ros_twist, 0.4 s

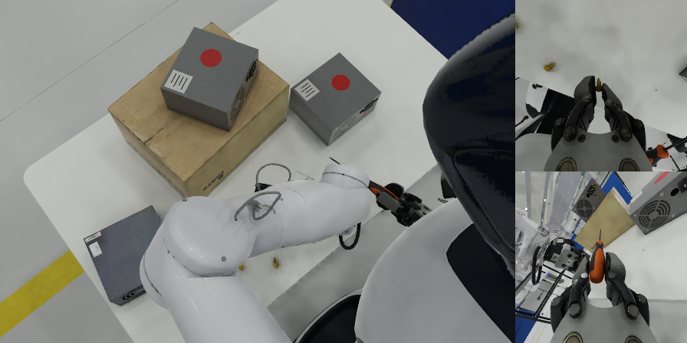R 219 -178 116, 97 23 7, 21 -64 -74, 24. L 299 -29 66, 24 2 -97, 51 -85 11, 10. Camera 145 224 1082, 27 -23 -93, -66 -76 0

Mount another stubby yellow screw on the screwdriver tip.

right_twist: {linear: {x: 0.000, y: 0.000, z: 0.000}, angular: {x: 0.00, y: 0.00, z: 0.00}}
right_gripper: {position: 0.000}
left_twist: {linear: {x: 0.078, y: -0.068, z: 0.052}, angular: {x: -0.15, y: -0.10, z: -0.21}}
left_gripper: {position: 0.003}
